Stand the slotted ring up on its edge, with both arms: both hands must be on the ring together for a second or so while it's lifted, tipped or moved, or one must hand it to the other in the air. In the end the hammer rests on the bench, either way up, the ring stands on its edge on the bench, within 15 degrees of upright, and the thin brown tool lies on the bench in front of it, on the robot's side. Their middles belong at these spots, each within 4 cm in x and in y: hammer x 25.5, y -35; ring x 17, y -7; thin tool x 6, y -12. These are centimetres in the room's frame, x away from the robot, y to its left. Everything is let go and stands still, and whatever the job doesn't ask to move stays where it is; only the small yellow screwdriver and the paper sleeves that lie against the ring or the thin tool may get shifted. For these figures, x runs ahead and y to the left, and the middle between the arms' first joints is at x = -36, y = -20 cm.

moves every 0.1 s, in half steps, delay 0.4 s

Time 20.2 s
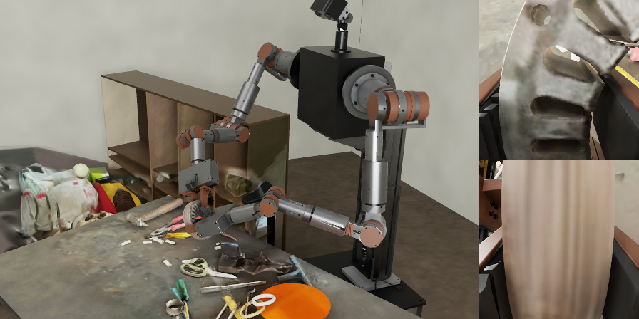C520 R467690655504568427420545539030e501661773 L460698638416537540543501590033e597681595

Re486496508 L500502500502500499523
L500500500500500500515
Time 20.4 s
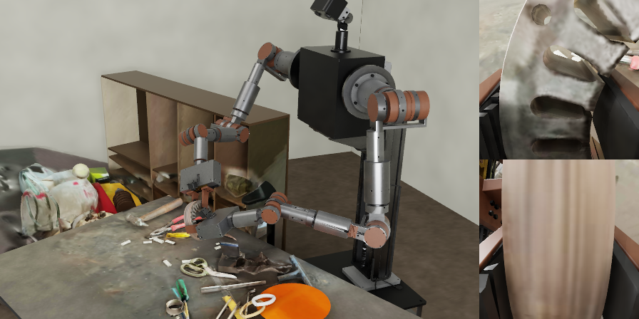C520 R467690655501570428418541539030e501661773 L460698638415533541543501590033e598682594

hold
hold
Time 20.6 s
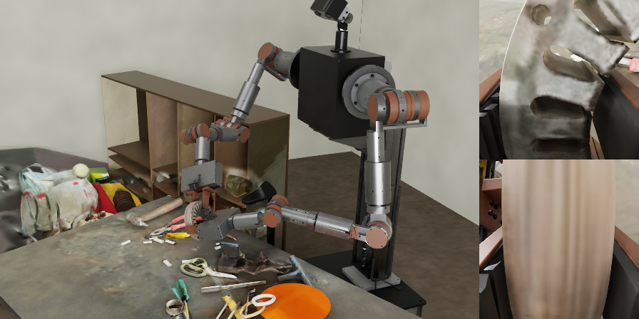C520 R468690655499571430417538540030e501661773 L460698638414531541543500590036e599681593

hold
hold
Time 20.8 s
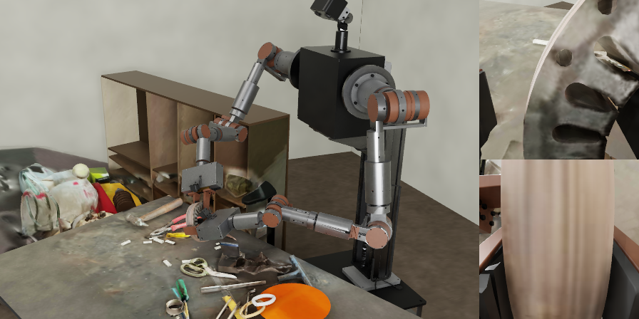C520 R468692656499572431415536539030e499660774 L460697638414530541543500590055e599681593

hold
L513494494
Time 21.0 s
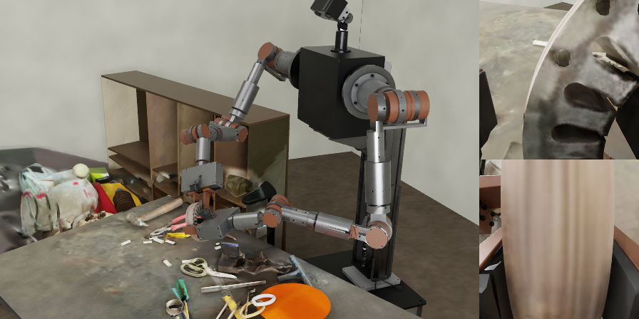C520 R468691656499572431416537540030e499660774 L460697638414530541543500590055e599681593

L528488487
L547478478
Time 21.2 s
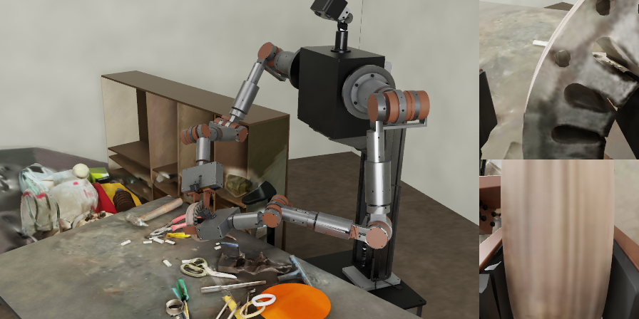C520 R468691656499572431416537540030e499660774 L460697638414530541543500590055e599681593

L557468472
R503504497505500509490e487496506 L559462471
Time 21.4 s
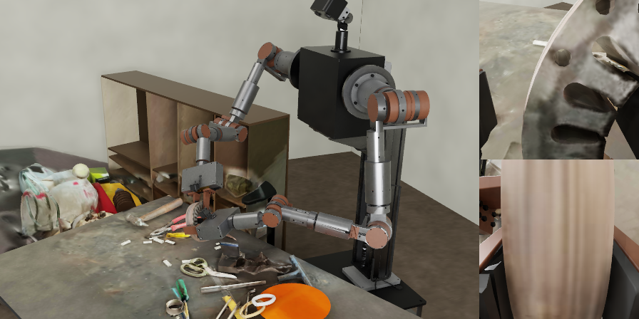C520 R468691656499572431416537540030e499660774 L460697638414530542543500590055e600681593

R505508496508500519490e487494503 L556458473
R505508496510498525490 L541466480
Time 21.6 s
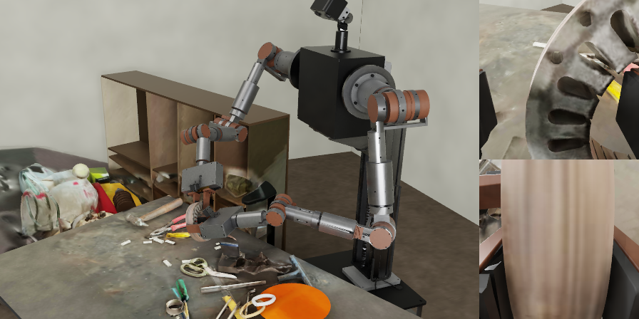C520 R468691656499572431416537540030e499660774 L464694637414530542544500590055e603681591

R507510497513500526490 L527476486
R509510495513500526490 L512488493
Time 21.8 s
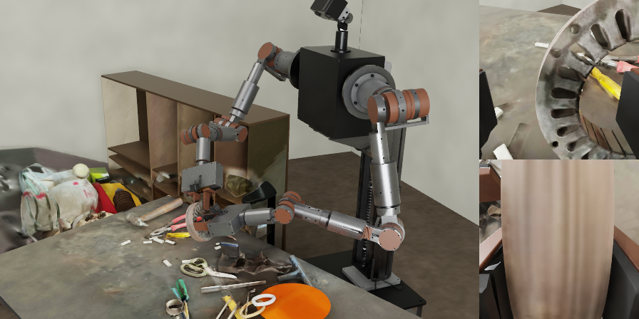C520 R468692655497573432416535541030e498660775 L472690633414530542544500590055e610680588

R512510493511498527490 L503498497
R511508494510498522490e495488491
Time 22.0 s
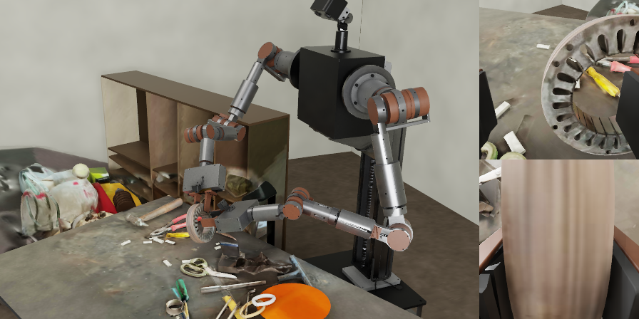C520 R468693655490575435412525542029e498659774 L476685631414529542544500590055e614679586

R507506497509500518490e491486492
R500500497504500512490
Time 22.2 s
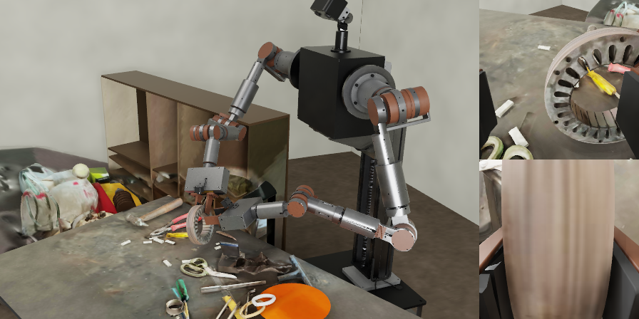C520 R469694655483577438411514543030e499659773 L478683630414529542544500590055e615679585

Le498496491
Le498496491
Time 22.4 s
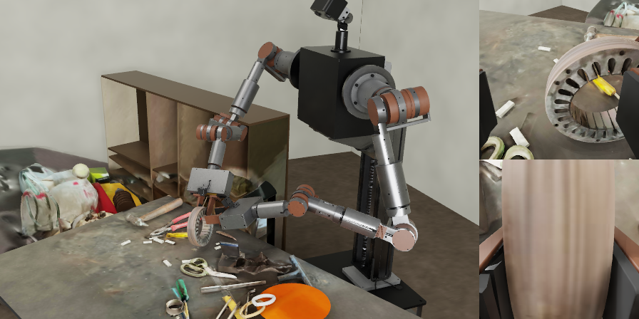C520 R471695654477578441410505543030e499658772 L478684630414530542544500590055e615679585

hold
hold
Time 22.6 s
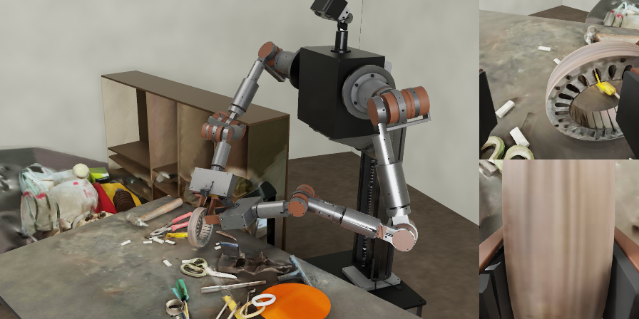C520 R470696654473578443410499543030e498657771 L478684630414530542544500590055e615679584

R500502500
R500504500
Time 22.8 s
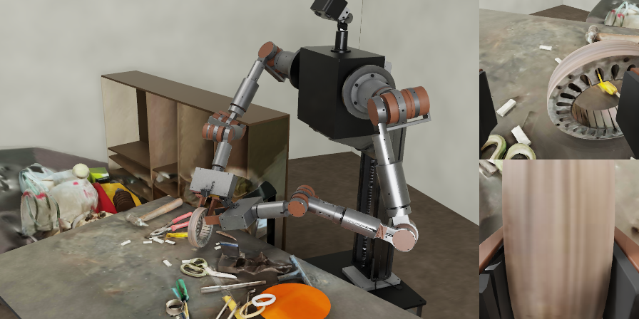C520 R470695654473577443410499543030e499657771 L478684629414530541543500590055e615679584

R500506500
R500506500
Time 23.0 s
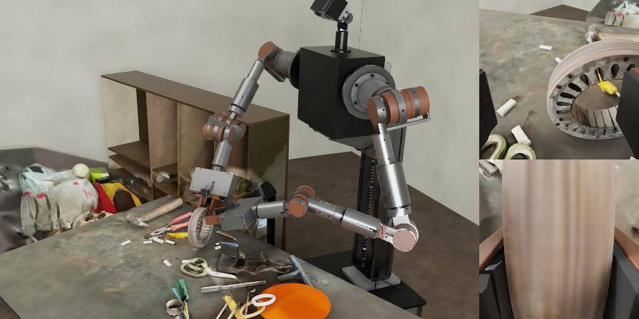C520 R470695654473577443410500543030e499657771 L478684629414530541543500590055e615678584

R498506501e485492504
R498504501e481490505
R497502500
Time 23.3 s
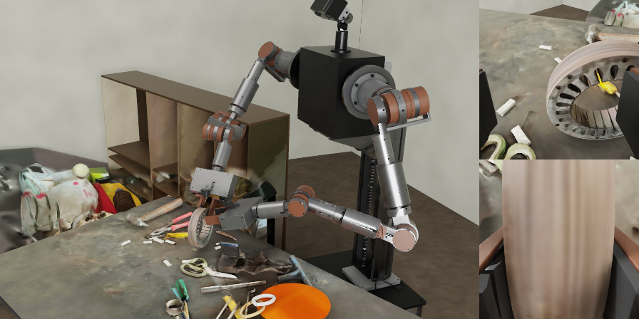C520 R471696654473577443410500543030e499657771 L478684629414530541543500590055e615678584

R498504501
R498506501
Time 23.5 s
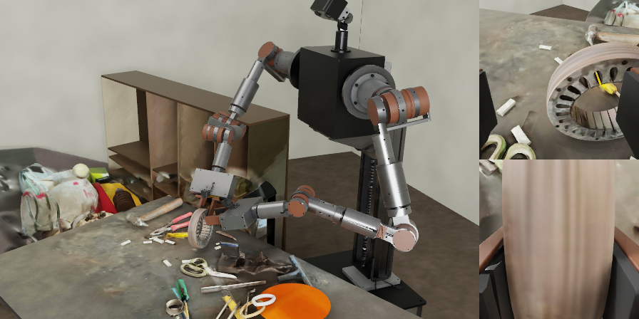C520 R471697654473577443410500543030e498657772 L478684629414530541543500590055e615678584

R500506500
R500506500
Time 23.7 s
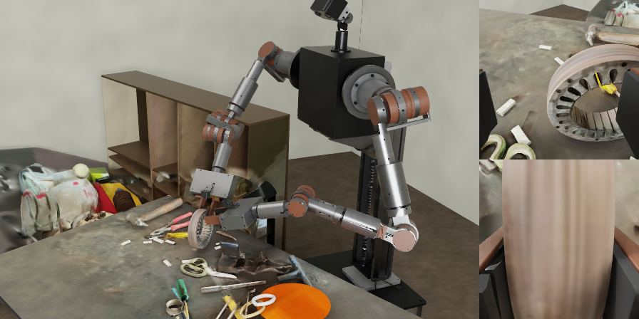C520 R470697654473577443410499543030e497656772 L478684629414530541543500590055e615678584

Re487492503
R501504502e484490503
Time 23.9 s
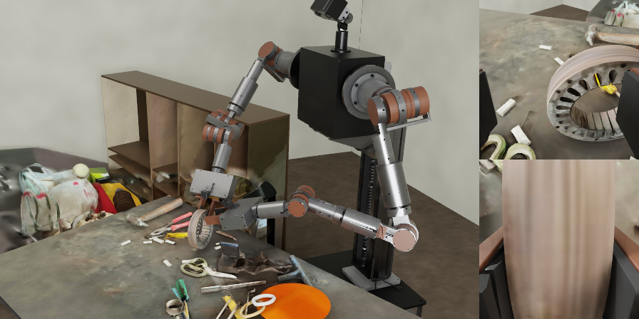C520 R470697654473577443410499543030e497656772 L478684629414530541543500590055e615678584

R497504503
R497506500
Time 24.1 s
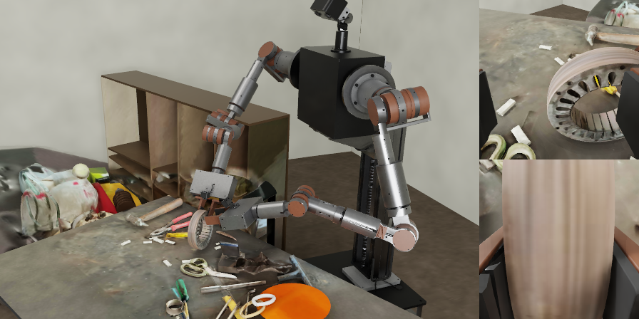C520 R470698654473577443410500543030e496656772 L478684629414530541543500590055e615678584

R500500500
R500500500
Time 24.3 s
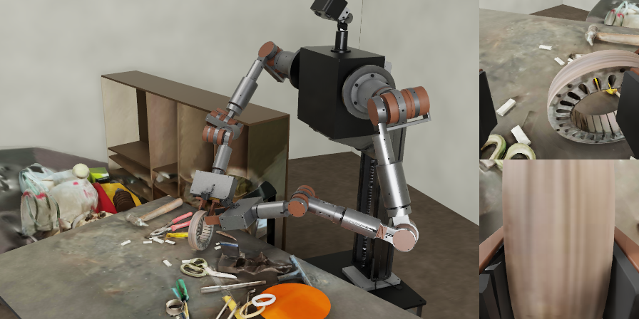C520 R471698654473577443410500543030e495656772 L478684629414530541543500590055e615678584

hold
hold
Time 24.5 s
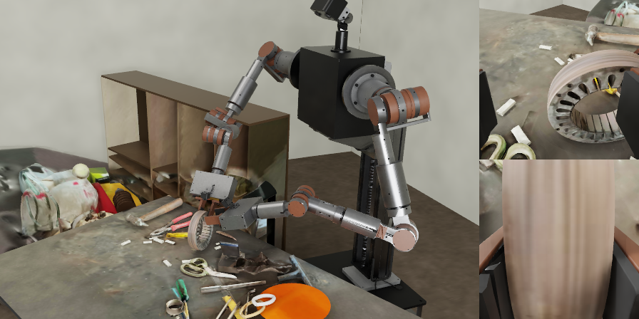C520 R470698654472577443410499543030e495655773 L478684629414530541543500590055e615678584

R500502500500500500531
R498502501500500500531
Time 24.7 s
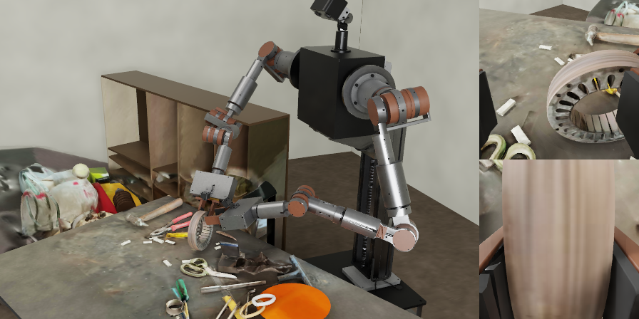C520 R470698654472577443410499543030e495655773 L478684629414530541543500590055e615678584

R500500500500500500522
hold
hold
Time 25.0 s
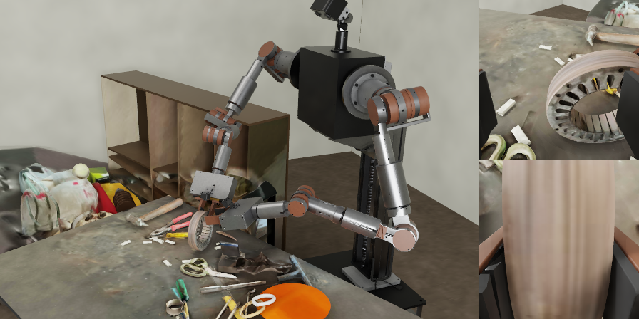C520 R470698654472577442410499543037e495655772 L478684629414530541543500590055e615678584

hold
hold
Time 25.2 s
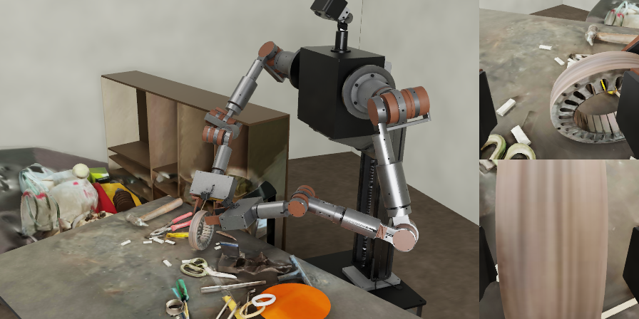C520 R470698654472577442410499543060e495655772 L478684629414530541543500590055e615678584

hold
R504486512
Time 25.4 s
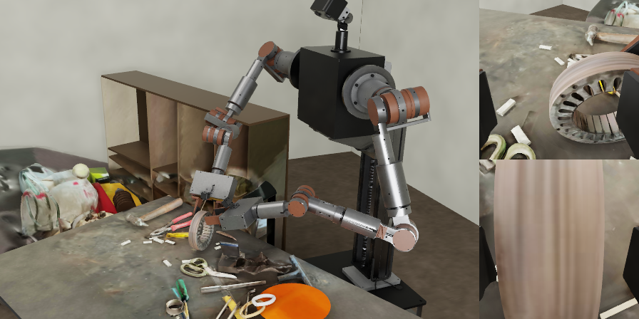C520 R470698654472577442410499543060e495655773 L478684629414530541543500590055e615678584

R510472522
R513456533
R517444537
R517434537
R516430536
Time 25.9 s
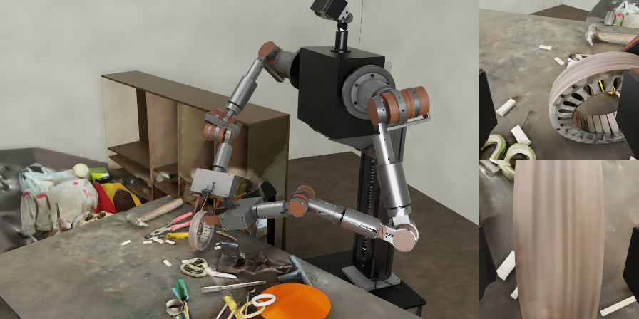C520 R471695655472576442409500543060e494655773 L478684629414530541543500590055e615678584

R510444525
R505460516
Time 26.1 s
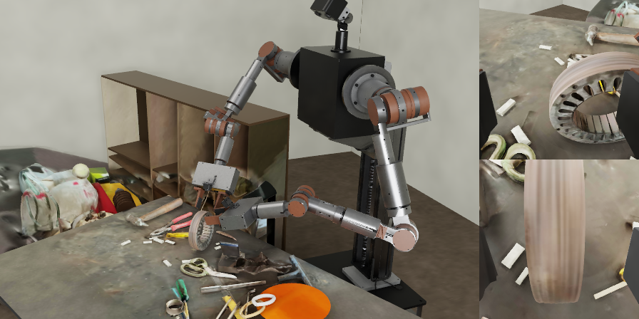C520 R473690658472577442410500543060e493656775 L478684629414530541543500590055e615678584

R502480509
R498494501
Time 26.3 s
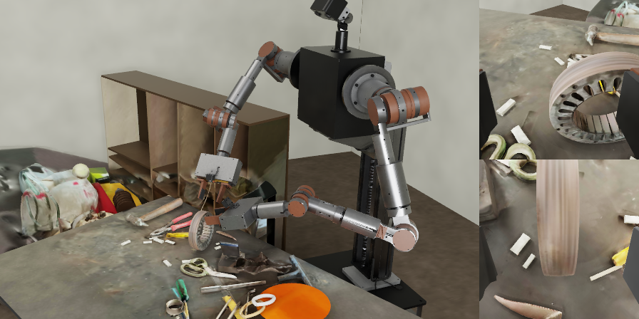C520 R476681664473577442409500543060e490656777 L478684629414530541543500590055e615678584

hold
hold
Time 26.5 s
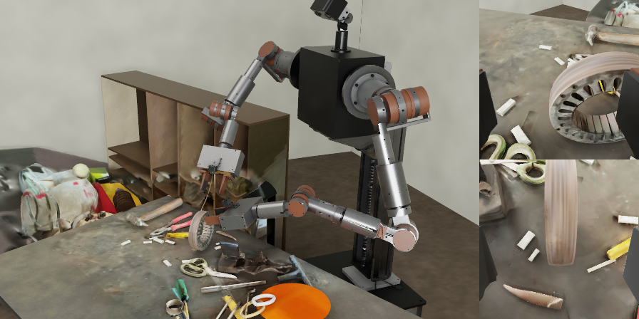C520 R477677665473577442409500542060e489655778 L478684629414530541543500590055e615678584

hold
hold
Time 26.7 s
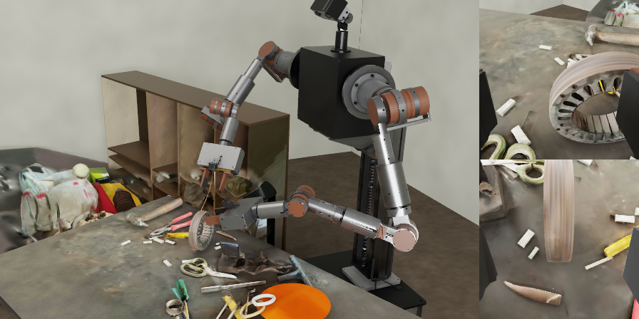C520 R477676666473577442409500542060e489655778 L478684629414530541543500590055e615678584

hold
hold
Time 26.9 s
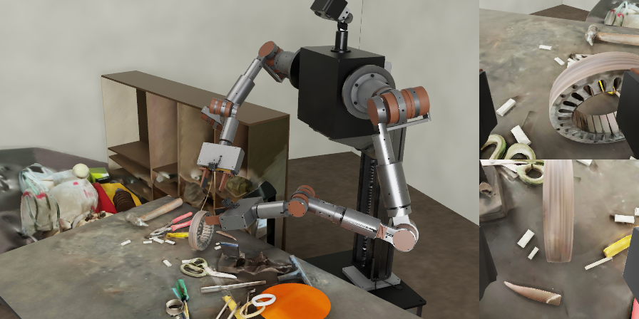C520 R476676666473577442409500542060e489655778 L478684629414530541543500590055e615678584

hold
hold
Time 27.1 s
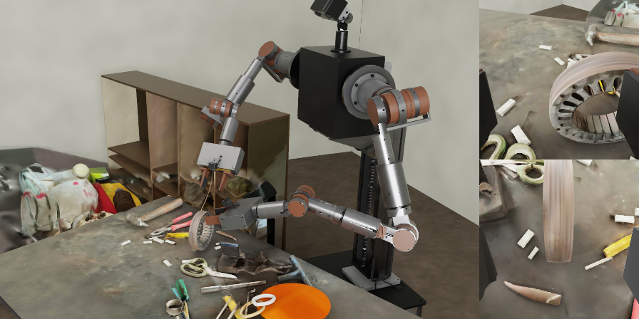C520 R476676666473577442409500542060e489655778 L478684629414530541543500590055e615678584

hold
hold
